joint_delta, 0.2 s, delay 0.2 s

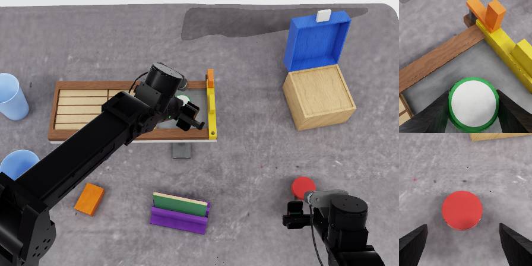R joints 0 31 19 -32 -1 0, 219 -313 76, 71 -1 -71, -1 -100 1, 73. L joints -36 121 102 -31 0 0, 444 -29 127, 51 -39 -76, -61 -79 0, 44. Camera -13 -14 928, 43 -6 -90, -6 -100 4

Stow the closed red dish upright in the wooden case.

R500500500500500500502 L500500495506500500522
